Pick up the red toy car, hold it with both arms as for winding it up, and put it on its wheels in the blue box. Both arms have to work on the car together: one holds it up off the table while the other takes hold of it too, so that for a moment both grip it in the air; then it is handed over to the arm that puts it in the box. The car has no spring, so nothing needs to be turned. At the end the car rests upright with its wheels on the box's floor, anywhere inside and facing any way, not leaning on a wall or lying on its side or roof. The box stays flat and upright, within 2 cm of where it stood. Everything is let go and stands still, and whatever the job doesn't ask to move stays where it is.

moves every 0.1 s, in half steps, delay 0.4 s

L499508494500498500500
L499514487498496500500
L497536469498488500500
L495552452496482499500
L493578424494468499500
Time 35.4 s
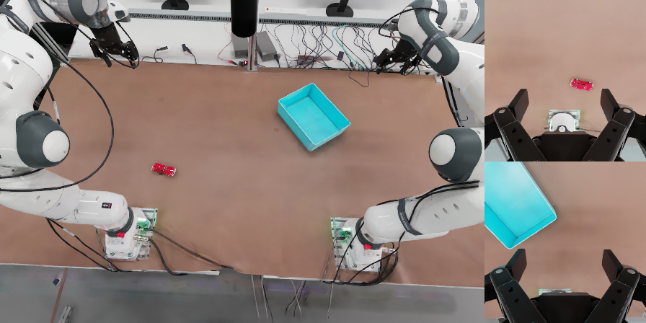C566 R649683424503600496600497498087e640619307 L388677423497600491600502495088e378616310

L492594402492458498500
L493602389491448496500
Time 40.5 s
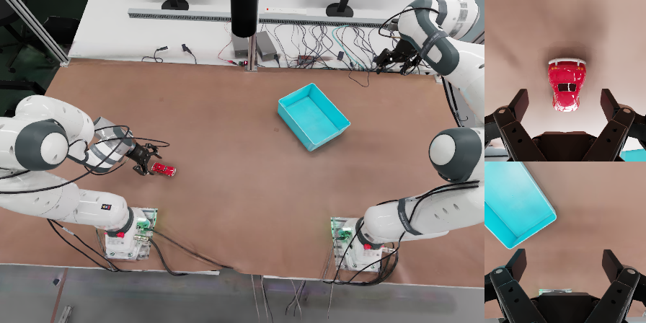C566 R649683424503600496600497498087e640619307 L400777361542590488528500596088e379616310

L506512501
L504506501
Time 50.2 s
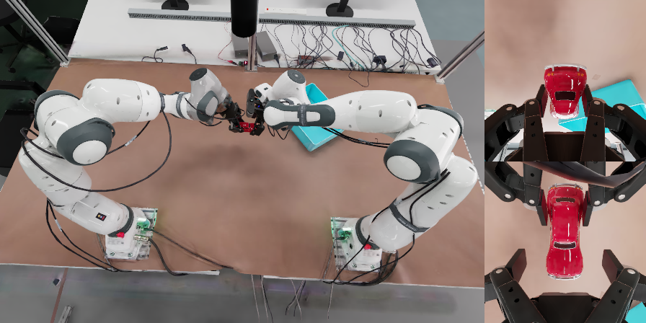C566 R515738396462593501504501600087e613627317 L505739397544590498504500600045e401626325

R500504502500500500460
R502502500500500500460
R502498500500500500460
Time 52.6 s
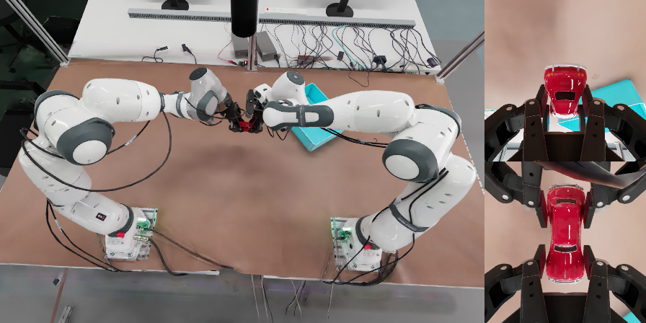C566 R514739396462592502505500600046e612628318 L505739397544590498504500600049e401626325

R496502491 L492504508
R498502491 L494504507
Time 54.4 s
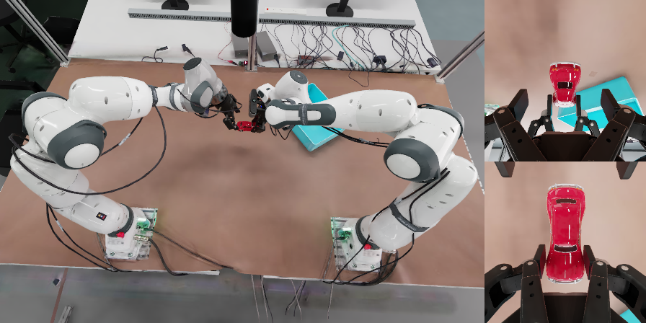C566 R519740398462592501505501600046e614627317 L499728399543590497504502600088e397622320

R671488541502538500490 L403462485
R663496549502542500490 L419472485
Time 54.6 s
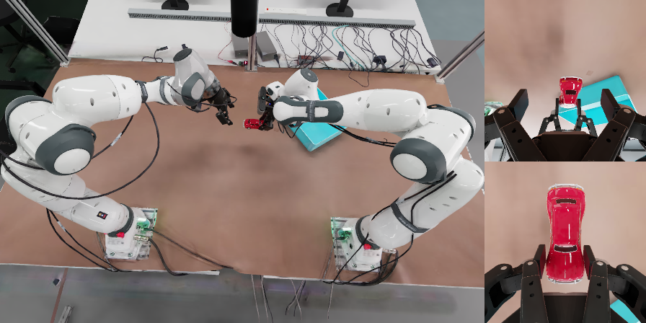C566 R529739401462593503510501600046e618625315 L492721400543590497504502600088e393620315

R657502556504544501490 L432480484
R652512561504544501490 L450486484
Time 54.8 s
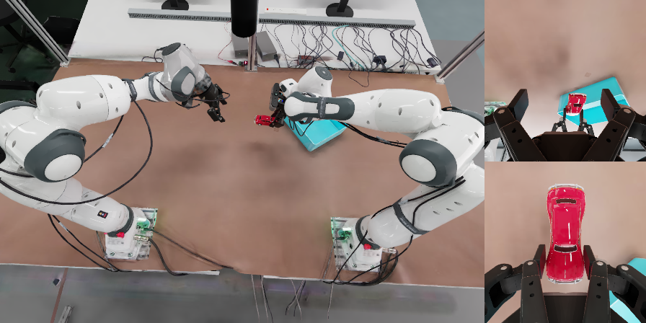C566 R542738405463593506518501598046e622622312 L484717400543590497504501600088e390618311

R649520564504546501490 L462490485
R643538565502544500490 L475494486
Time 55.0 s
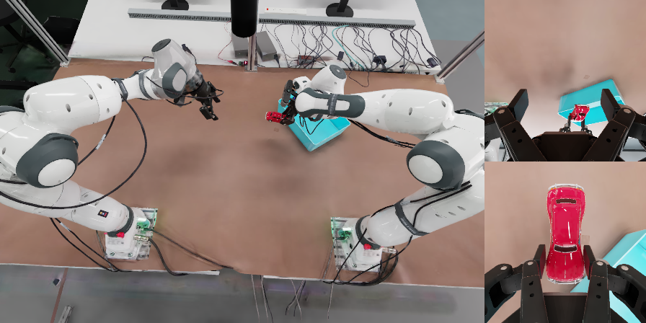C566 R555738408464593509527501596046e625621310 L478714400542591497504501600088e388617307

R634556567502542500490 L483496486
R609590559502534500490 L487496487
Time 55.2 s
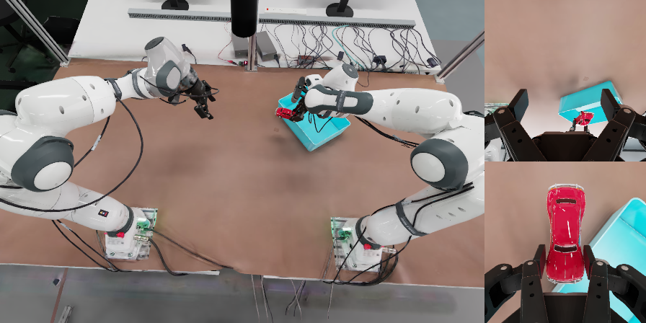C566 R570739415466593513539501592046e628620309 L473712400542591497504501600088e386616304

R588618552502528500490 L487496487
R557632538502516500490 L486496489
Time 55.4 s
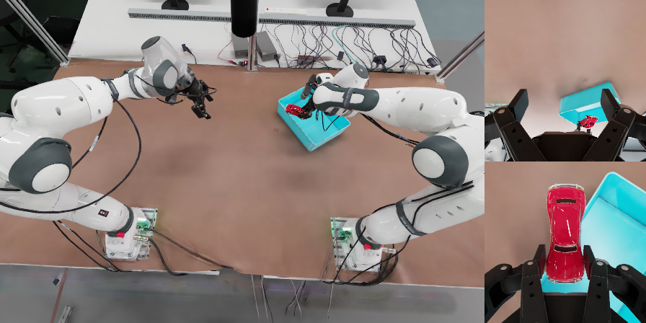C566 R578740418467593516546501589046e629621310 L472712400542591497504501600088e386616303

R536632529502508499490 L490496491
R516616526 L495496495
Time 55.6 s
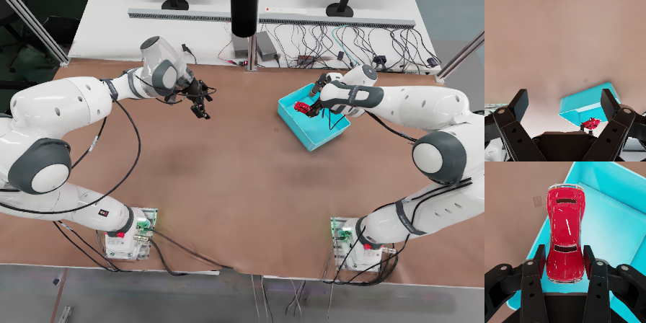C566 R588743423469593520554501584046e630621313 L471712400542591497504501600088e386616303

R506598526
R500574525 L504500501
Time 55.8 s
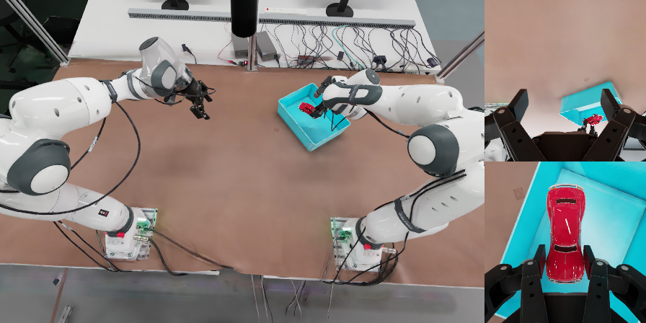C566 R595752425470593521560501580046e630624318 L471712399543590497505501600088e385616302

R501558521 L505502503
R502538519 L503504505
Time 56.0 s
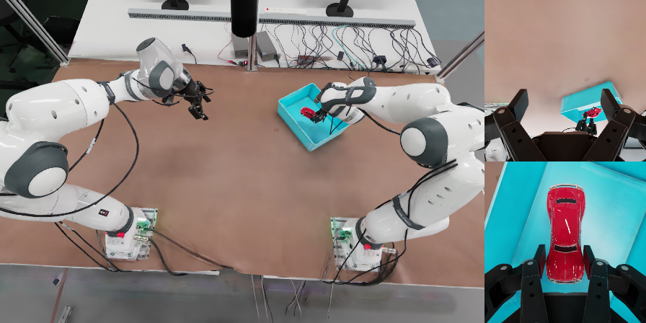C566 R598762426471593521562501579046e630627324 L469711399543590497505501600088e385615301

R502524517 L503502505
R502510517 L503502505
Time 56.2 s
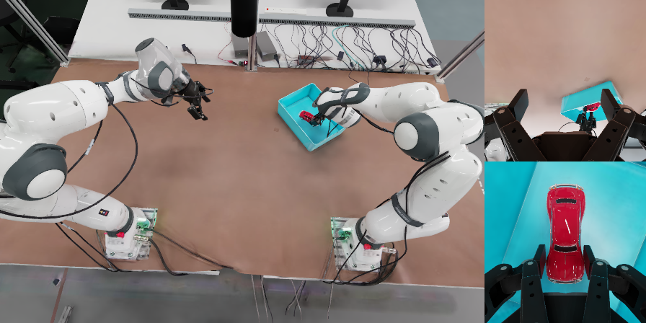C566 R599770426471594521562501579046e629631330 L469711398543590498505500600088e385615300

R503502515 L503502505
R503498513 L505502505
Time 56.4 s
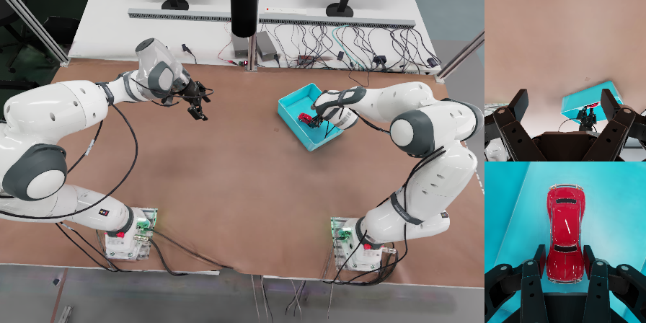C566 R598775427471593521562501579046e629634333 L469711398543590498505500600088e385615299

R503498513 L505502503
R504498511 L505502503
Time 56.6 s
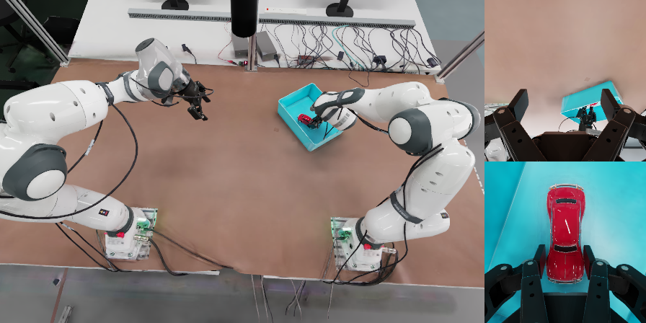C566 R598777427471593521562501579046e629635335 L469711398543590498505500600088e385615299

R504498511 L503502505
R504500509 L503502505
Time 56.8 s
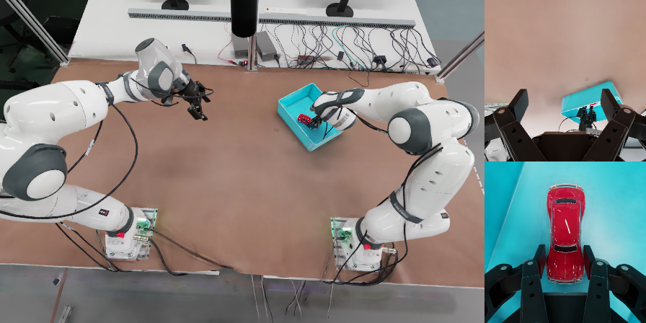C566 R598777427471593521562501579046e630635335 L469711398543590498505500600088e385615299

R503500507 L503500505
R501502504 L503498505
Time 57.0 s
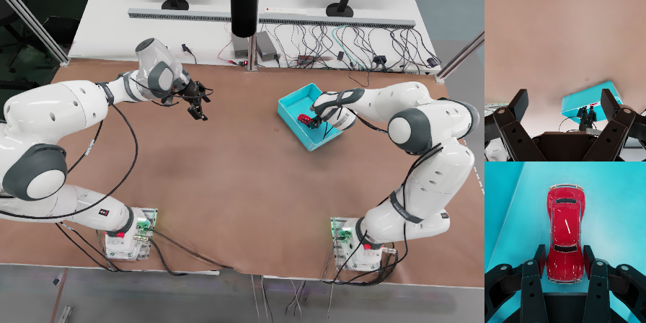C566 R598777428471593521562501579046e630635335 L469711398543590498505500600088e385615300

L503498505
L503498505
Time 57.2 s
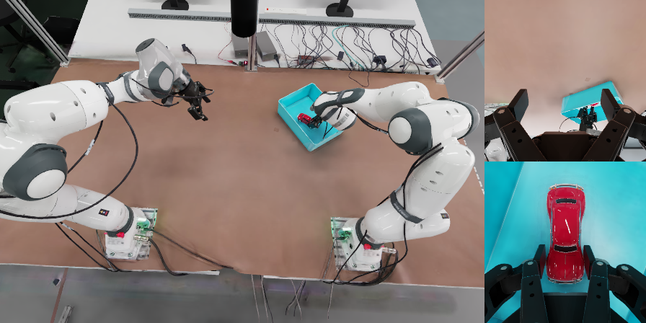C566 R599777428471593522562500579046e630635335 L469711398543590497505501600088e385615300

hold
hold
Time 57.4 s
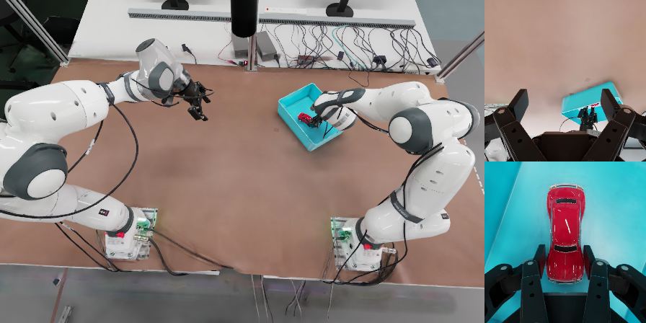C566 R599777429471593523562500578046e630635336 L469712398543590497505501600088e385615300

hold
hold
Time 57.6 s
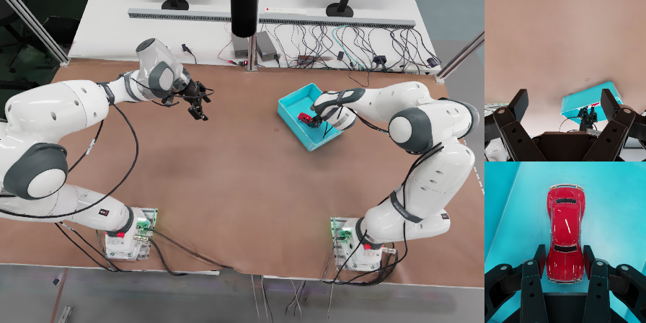C566 R599777429471593523562500578046e630636336 L469711398543590498505500600088e385615300

R500504498
R500510498
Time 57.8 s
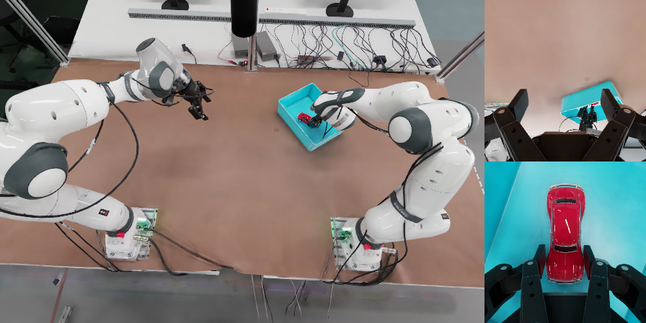C566 R599777429471593523562500578046e630636336 L470711398544590498505500600088e385615300

R500516498
R500520500
R502522500
R501522502
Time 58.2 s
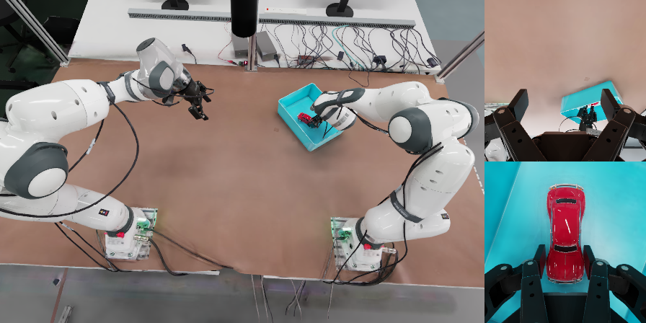C566 R599777429471593523562500578046e630636336 L470711399544590498505500600088e385615301

R501522502
R501520502
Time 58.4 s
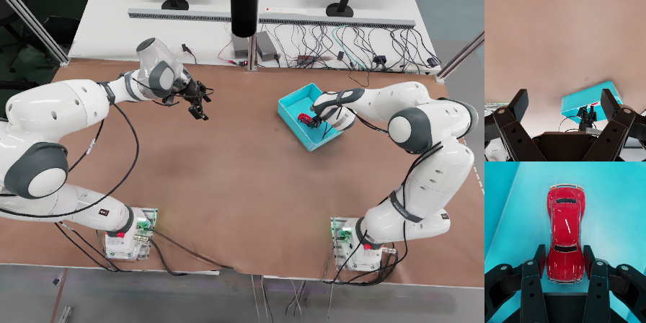C566 R599778429471593523562500578046e630636337 L470711399544590498505500600088e385615301

R500500500
R500500500
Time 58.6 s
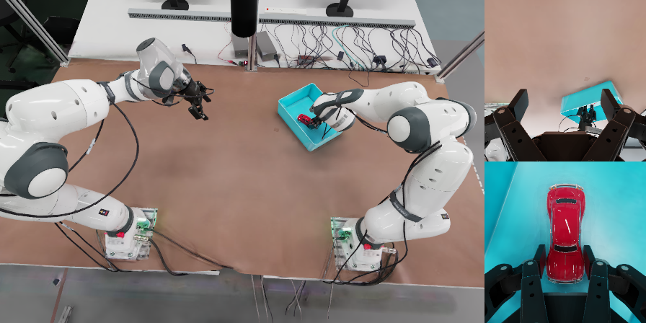C566 R599780429471593523562500578046e630637337 L470711399544590498505500600088e385615301

hold
hold
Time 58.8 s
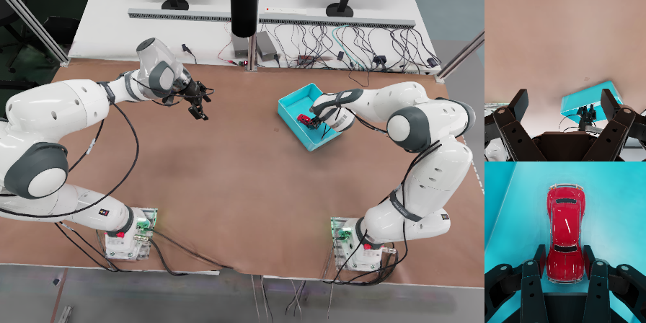C566 R598780429471593523562500578046e630637338 L470711399544590498505500600088e385615301

hold
R500500500500500500540
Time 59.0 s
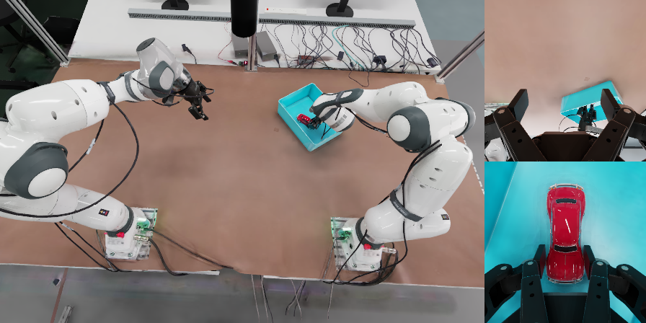C566 R598780429471593524562500578046e631637338 L470711399544590498505500600088e385615301

R500500500500500500540
R500500500500500500540
R500502498500500500534
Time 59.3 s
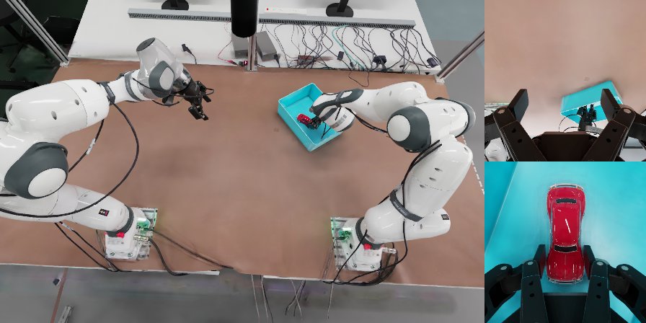C566 R598780429471593524562500578046e631637338 L470711399544590498505500600088e385615301

R501502496500500500520
R501502496500500500507
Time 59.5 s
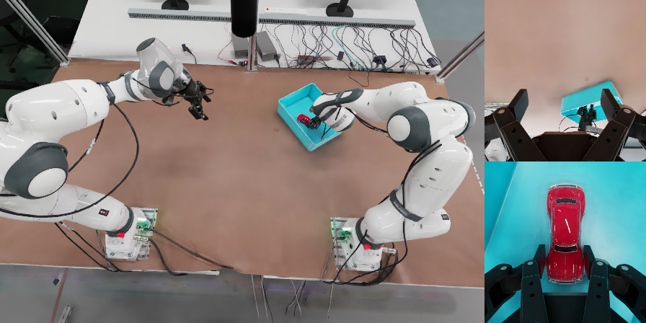C566 R598780429471593524562500578050e631637338 L470711399544590498505500600088e385615301

R501502496
R501502496
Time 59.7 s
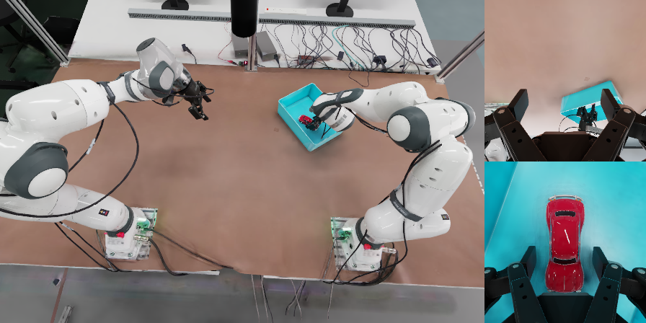C566 R598780429471593524562500578074e631637338 L470711399544590498505500600088e385615301

R501502496
R501502496
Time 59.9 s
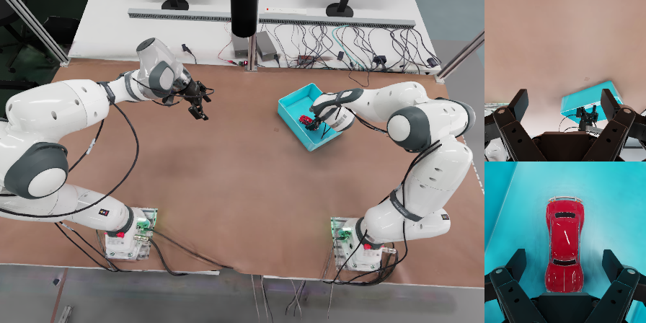C566 R598780429471593524562500578088e631637338 L470711399544590498505500600088e385615301

hold
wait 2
R503490497
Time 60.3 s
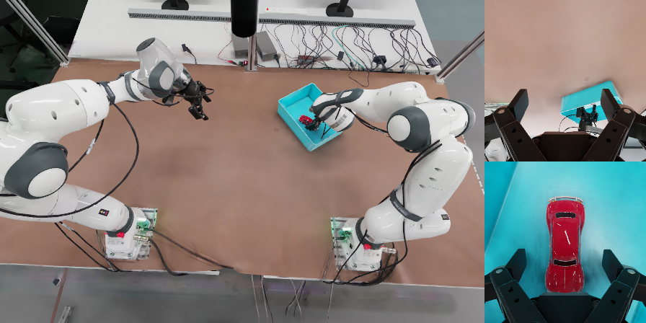C566 R598780429470593524562500578087e631638338 L470711399544590498505500600088e385615301

R503482497
R500454498
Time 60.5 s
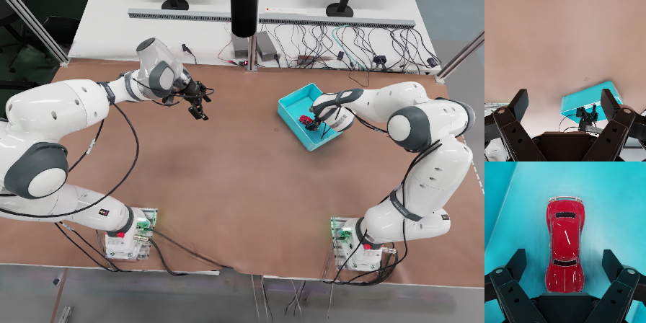C566 R598780429470593524562500578087e631638338 L470711399544590498505500600088e385615301

R500428498
R501386496
R501356488
R501338480
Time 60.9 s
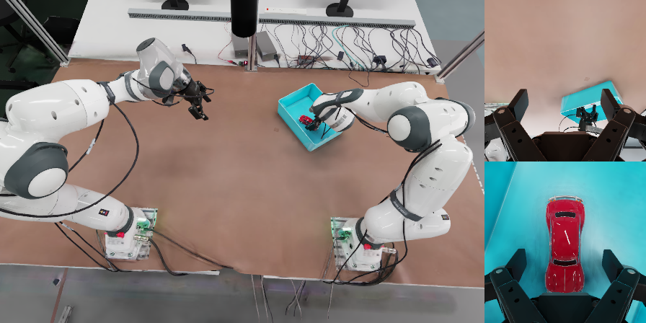C566 R598780429470592524562500578087e631637338 L470711399544590498505500600088e385615301

R502330474
R503350470494502499500
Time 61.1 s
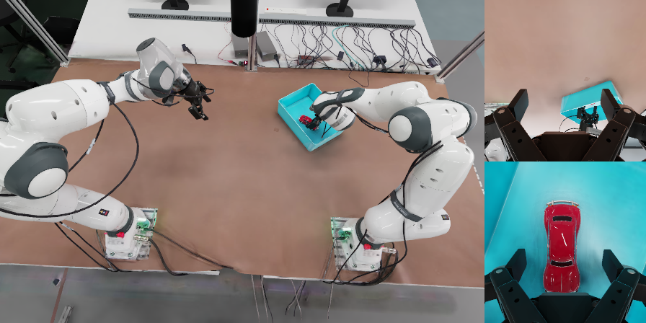C566 R598777431470592525562498578087e631636336 L470711399544590498505500600088e385615301

R505374470494502499500
R507412471492502498500
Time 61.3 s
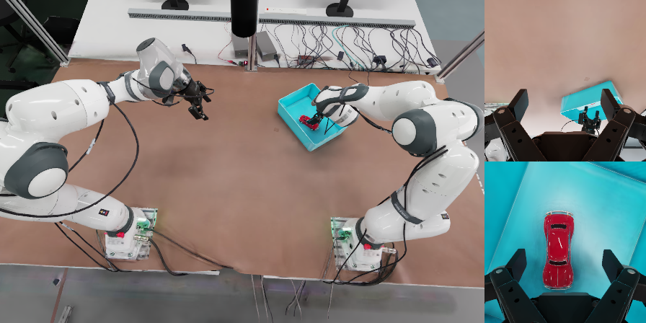C566 R598767432470592526562498579087e631632331 L470711399544590498505500600088e385615301

R506442475493502496500
R507472479493502496500
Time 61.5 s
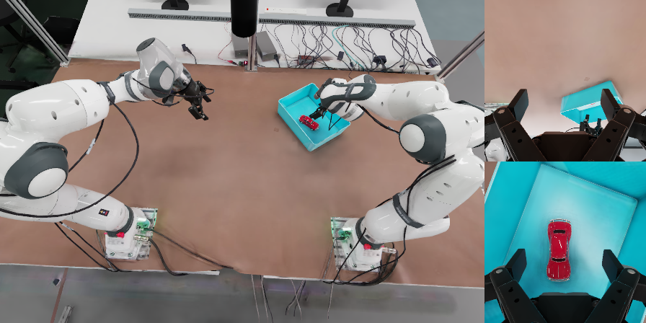C566 R598755433470592526561498579087e631627324 L470711399544590498505500600088e385615301

R505488481495502497500
R504494482495502497500
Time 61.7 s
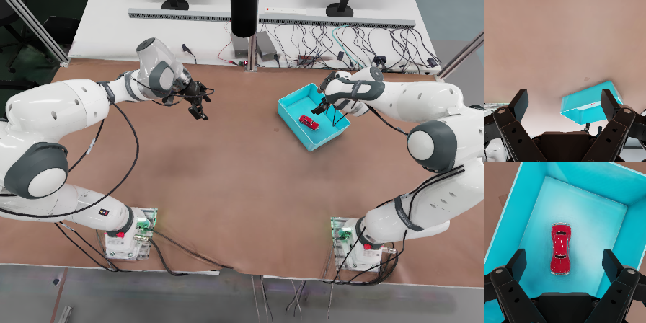C566 R598744432469592526561498579087e632623317 L470711399544590498505500600088e385615301

R504494482495502497500
R504492484495502497500
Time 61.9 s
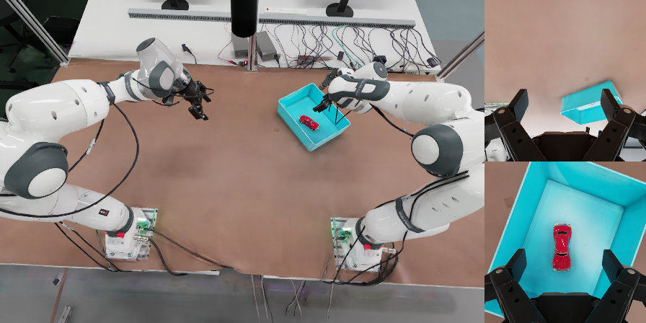C566 R598741431469592526561498579087e632622315 L470711399544590498505500600088e385615301

R505492487494502499500
R503490486
